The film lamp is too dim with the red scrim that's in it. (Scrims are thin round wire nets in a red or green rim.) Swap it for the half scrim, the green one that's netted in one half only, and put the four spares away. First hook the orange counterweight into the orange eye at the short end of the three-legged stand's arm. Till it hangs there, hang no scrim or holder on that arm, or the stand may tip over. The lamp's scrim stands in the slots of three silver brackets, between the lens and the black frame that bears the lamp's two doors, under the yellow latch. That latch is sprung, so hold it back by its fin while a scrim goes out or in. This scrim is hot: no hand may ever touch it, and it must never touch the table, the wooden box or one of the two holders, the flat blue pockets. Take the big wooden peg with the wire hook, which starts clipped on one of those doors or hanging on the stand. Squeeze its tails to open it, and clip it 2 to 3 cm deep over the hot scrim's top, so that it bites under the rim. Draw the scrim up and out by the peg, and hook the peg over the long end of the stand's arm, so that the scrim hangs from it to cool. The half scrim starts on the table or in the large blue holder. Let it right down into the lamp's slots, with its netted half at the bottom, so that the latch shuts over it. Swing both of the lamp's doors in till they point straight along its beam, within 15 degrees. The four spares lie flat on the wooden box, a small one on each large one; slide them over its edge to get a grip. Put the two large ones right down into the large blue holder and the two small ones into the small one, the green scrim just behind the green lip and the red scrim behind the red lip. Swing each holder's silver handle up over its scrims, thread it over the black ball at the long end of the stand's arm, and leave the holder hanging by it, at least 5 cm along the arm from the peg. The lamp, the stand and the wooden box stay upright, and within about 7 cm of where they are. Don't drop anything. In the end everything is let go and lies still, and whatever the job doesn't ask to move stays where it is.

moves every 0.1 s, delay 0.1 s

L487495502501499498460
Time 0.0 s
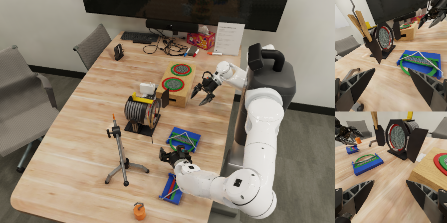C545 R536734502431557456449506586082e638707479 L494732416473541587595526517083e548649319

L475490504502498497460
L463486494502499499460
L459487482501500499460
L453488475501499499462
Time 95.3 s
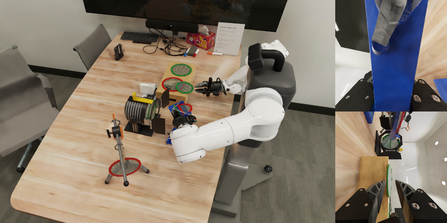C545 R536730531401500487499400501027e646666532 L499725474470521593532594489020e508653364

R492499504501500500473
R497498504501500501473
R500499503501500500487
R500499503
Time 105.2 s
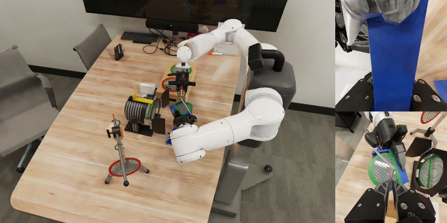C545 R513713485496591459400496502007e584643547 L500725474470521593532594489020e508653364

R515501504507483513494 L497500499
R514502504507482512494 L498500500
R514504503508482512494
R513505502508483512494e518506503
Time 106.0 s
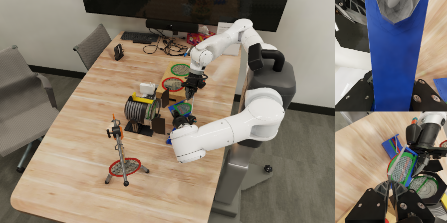C545 R521715487478594473421466448006e599644550 L499725474469521593532594489020e508653364

R514516499504483510494
R514519497503485510494
R510513498501492505494
R507506498
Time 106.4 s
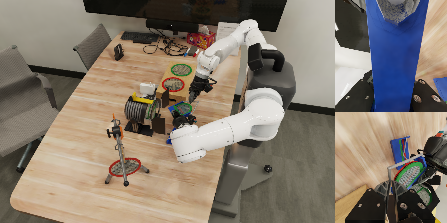C545 R525720487469591472442459430006e607645550 L499726474469522593532594489020e508653364

R505503499
R505503499
R504503499
R504504499
R504503499
R504503499
R504503499
R504503499500499498514
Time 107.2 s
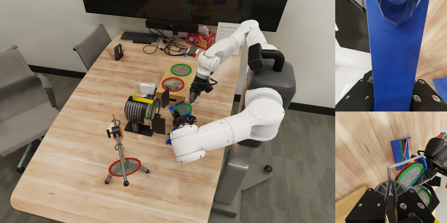C545 R525720487469591472442458430006e608645550 L499726474470522593532594488020e508653364

R504503499500499498511
R501501500500500499506
L501504498
L501504498
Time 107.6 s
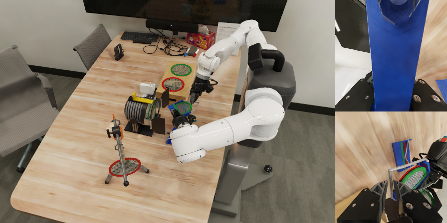C545 R527721487471591471442459429016e608645550 L499724475469520593531594490020e508652364

L501503498
R502489503 L501502499
R506479506
R507474507
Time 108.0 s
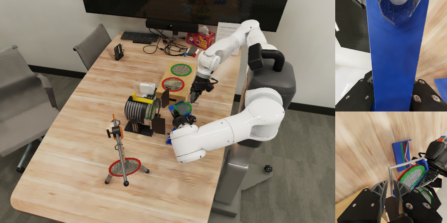C545 R528719488471591471442460430016e610645550 L499725474469521593532594489020e508652364

R507474507
R503485504 L504496483500496499490
R500495501 L508492465501492497490
L510492454502490495490
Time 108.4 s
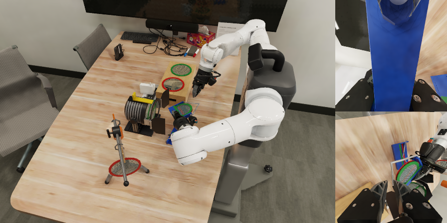C545 R530711490471591472442459430016e616644549 L499725472467521592532594490020e509652362

L510493450502490495490
L509495446502489496490
L507497444502488496490
L506500443503488495490
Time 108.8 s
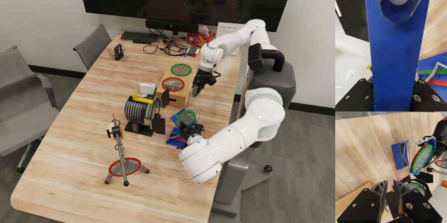C545 R530711490471591471442459429016e616644549 L503722448454521586540592498020e518650344

L505500442504488496490
L503503441504487496490
L501505441505487496490e546499464
L499505442506487497490e549500467
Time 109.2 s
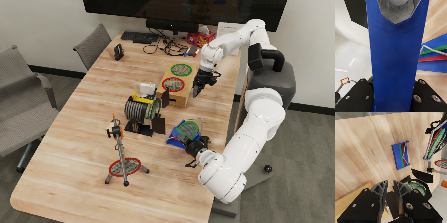C545 R530711490471591471442459429016e616644549 L505723424441520578544589511020e533648328

L496507440506486497490
L494507440507485497490
L493507440508485498490
L491507441509484499490
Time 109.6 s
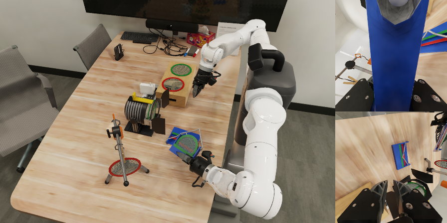C545 R530711490471591471442459429016e616644549 L503725400427515567545585529020e552648317

L489507440510483498490
L487507444511485498490
L485506443512484499490
L481503444514482500490
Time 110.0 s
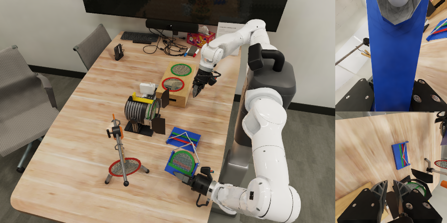C545 R530711490471591471442459429016e616644549 L498728376414508550538576552020e563651314

L478502444515481500490
L474500448517482499490
L472497450518482499490
L468492454520482500490
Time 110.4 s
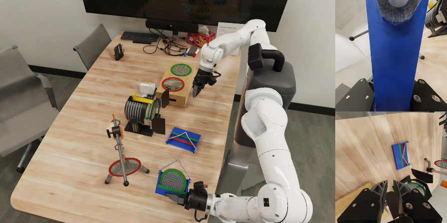C545 R530711490471591471442459429016e616644549 L488728353403501526521560577020e572656313

L464489457521482500490e503508501
L460485463521484500490e496502501
L459481467521485501490
L458478476520488501490
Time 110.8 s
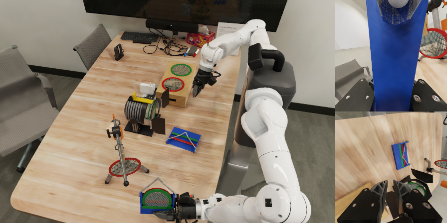C545 R530711490471591471442459429016e616644549 L473725335400500499499531595020e572657314

L459477481519490500490
L462477488516493499490e501498500
L466477491514495500490e509506500
L482484493509496501490
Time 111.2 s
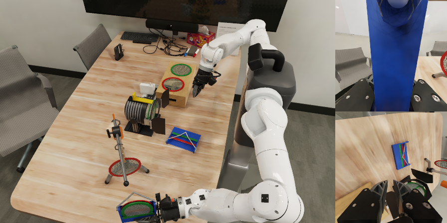C545 R530711490471591471442459429016e616644549 L458718327401506485485506599020e567655314

L493491499
hold
hold
L499499501
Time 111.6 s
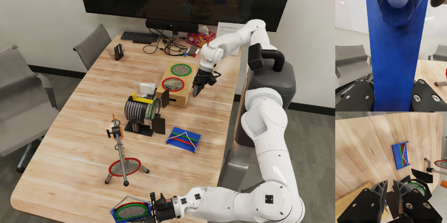C545 R530711490471591471442459429016e616644549 L455716326402506483483501598020e569655314

L499499501
L499498501
hold
hold
hold
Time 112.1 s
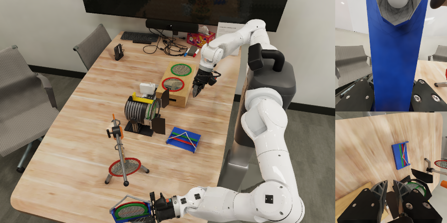C545 R530711490471591471442459429016e616644549 L454715326402506483483501598020e568655314

hold
L497501510499501501490
L493501519499501502490
L490499525
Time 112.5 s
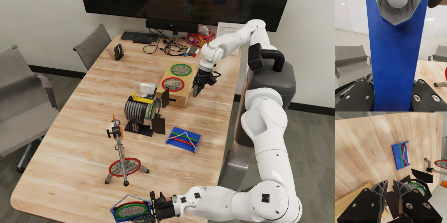C545 R530711490471591471442459429016e616644549 L454715328402504482483501598020e566656314

L491499525e506525503
L493500525e516535504
L494501523
L492499525
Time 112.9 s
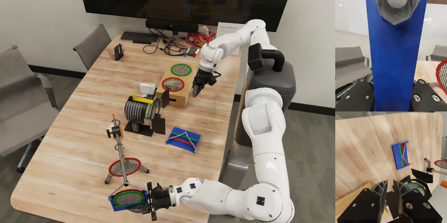C545 R530711490471591471442459429016e616644549 L450715339401504484484503599020e565663316

L492500526
L493501526
L493502526
L493502525
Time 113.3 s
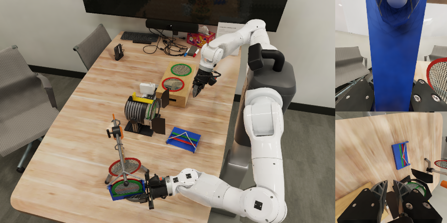C545 R530711490471591471442459429016e616644549 L448716348401504484484502599020e566672319

L492501525
L492502525
L493502524
L496502514
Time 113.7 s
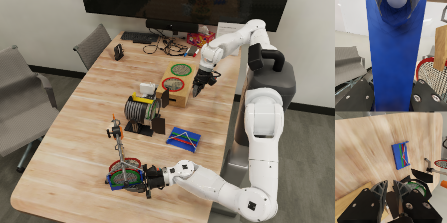C545 R530711490471591471442459429016e616644549 L445716360401504484484502599020e565682324

L498500504
hold
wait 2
L500502499
L500504499
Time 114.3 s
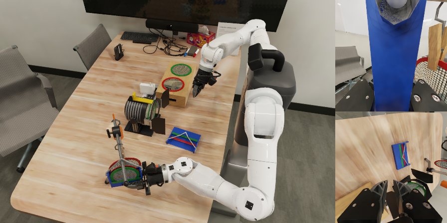C545 R530711490471591471442459429016e616644549 L444717362401504484484502599020e564685326

L500505500
L500504500
L500505500
L500506500
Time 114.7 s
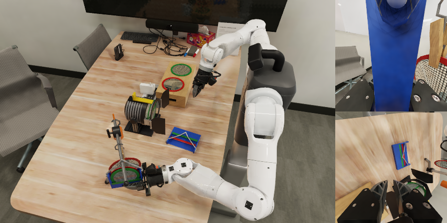C545 R530711490471591471442459429016e616644549 L444718362401503484484502599020e564686327

L500507500
L501509500
L500500500500500500490
L500500500
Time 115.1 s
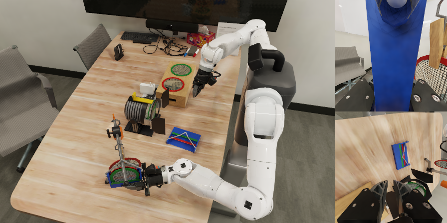C545 R530711490471591471442459429016e615644550 L443718362401502484484501599020e564687328

hold
hold
R492511488500497495540 L500501500500500500514
R484522476501493490540 L500501500500500500514
R482529469502491488540 L513501502500500500511
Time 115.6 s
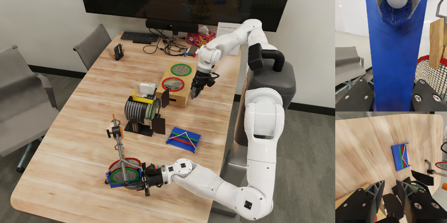C545 R527714486476593471443462427040e607644550 L443718362401502484484501599027e564686327

R482530467504491488524 L527501504
R485530462507491490512 L532501507
R488528459510492492500e429517469 L532500507
R494527461513493495500e436518463 L532500507
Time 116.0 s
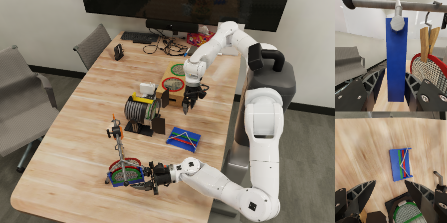C545 R521725471495597477449477417074e575646544 L453718364401502483483501599032e568684325

R496526462514493498500 L531500507
R499526471514493498500 L531500507
R499526479512495499500 L532500507
R499516491507498500500 L519501504
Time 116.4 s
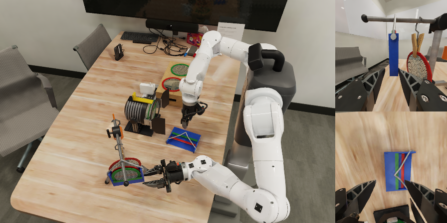C545 R519736457500600496457496410074e553651529 L466717366401501483483501599033e572680322

R500505498 L506502502e507501500
R499501501 Le505502501
hold
hold
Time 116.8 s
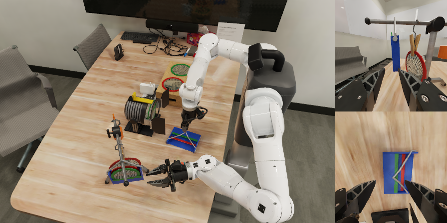C545 R519738455500600500458500409074e550652524 L469718366401502484484501599033e574680322

hold
hold
hold
hold
